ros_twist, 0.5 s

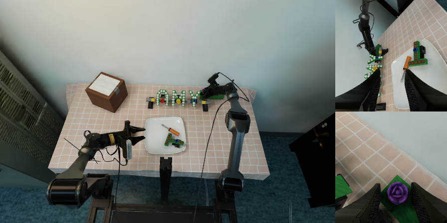R 594 -245 57, 50 50 -71, 71 -71 0, 43. L 205 109 208, 38 -87 -32, -64 0 -77, 34. Camera -190 -1 1019, 54 -1 -84, 1 -100 2

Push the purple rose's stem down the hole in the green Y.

right_twist: {linear: {x: 0.002, y: -0.005, z: 0.006}, angular: {x: 0.04, y: -0.08, z: 0.30}}
right_gripper: {position: 0.044}
left_twist: {linear: {x: 0.000, y: 0.000, z: 0.000}, angular: {x: 0.00, y: 0.00, z: 0.00}}
left_gripper: {position: 0.035}
